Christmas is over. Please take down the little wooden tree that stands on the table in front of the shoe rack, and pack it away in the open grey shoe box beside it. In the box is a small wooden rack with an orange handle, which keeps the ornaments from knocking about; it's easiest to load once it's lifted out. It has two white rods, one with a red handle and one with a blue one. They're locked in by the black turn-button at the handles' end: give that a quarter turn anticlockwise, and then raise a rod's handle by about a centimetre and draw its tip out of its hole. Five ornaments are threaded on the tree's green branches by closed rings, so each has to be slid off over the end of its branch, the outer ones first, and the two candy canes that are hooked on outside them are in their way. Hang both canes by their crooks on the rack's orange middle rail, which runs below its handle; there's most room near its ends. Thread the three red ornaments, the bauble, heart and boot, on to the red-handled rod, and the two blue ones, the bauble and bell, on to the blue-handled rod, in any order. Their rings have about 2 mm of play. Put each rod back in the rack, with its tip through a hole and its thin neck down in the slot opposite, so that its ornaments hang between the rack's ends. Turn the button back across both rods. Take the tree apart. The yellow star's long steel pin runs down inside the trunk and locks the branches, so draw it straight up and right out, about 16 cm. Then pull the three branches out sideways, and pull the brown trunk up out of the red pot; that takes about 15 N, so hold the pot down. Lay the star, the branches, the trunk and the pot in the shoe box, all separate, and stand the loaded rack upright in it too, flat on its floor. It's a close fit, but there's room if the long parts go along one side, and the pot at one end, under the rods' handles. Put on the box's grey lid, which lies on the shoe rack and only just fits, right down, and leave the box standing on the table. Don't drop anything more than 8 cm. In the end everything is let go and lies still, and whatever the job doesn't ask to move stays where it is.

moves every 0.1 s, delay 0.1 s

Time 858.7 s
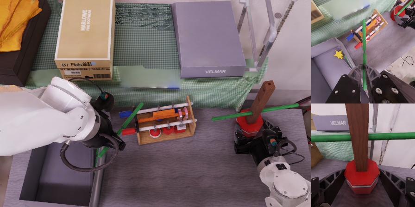C564 R568737347486538591599500515072e615663237 L469701319524596512585485449008e410587271

L471498491498488500493
L468499490498486500493
L471499491498487500493
L472504495498489500493
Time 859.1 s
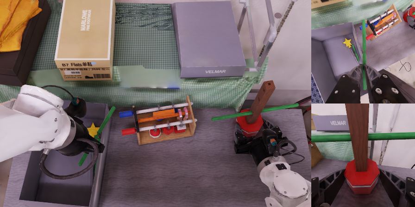C564 R568737347486538591599500515072e615663237 L456701315521597512592484465008e404587263

L470511498499489499493
L472513499499490499493
L486521500499492495493
L498530502500493492493
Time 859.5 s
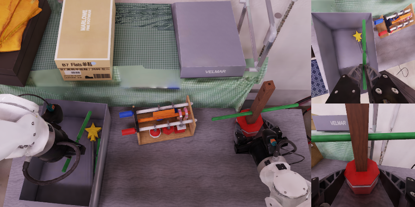C564 R568737347486538591599500515072e615663237 L446707315522597514596482478008e399591260

L503528499498495493493e488518516
L507529498498496492493e490520518
L509533500499496491493
L508532497498496492493
